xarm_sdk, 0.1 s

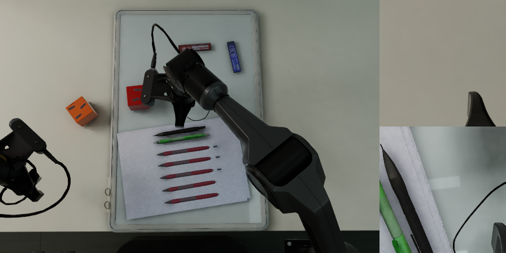R 390 -22 51, 0 0 -100, 98 -18 0, 2. L 223 324 124, -1 -1 -100, -69 -73 1, 40. Camera 164 -17 865, 19 -2 -98, -4 -100 1
right.set_servo_cartesian([389.9, -21.6, 51.4, 179.9, 0.0, 79.8])
right.set_gripper_position(21)
left.set_servo_cartesian([222.8, 323.7, 124.0, 179.3, -0.1, -43.5])
left.set_gripper_position(343)

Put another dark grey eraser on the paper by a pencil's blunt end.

right.set_servo_cartesian([352.2, -35.5, 60.4, 180.2, 0.5, 83.9])
right.set_gripper_position(0)
left.set_servo_cartesian([223.0, 323.9, 124.0, 179.4, -0.1, -43.5])
left.set_gripper_position(338)
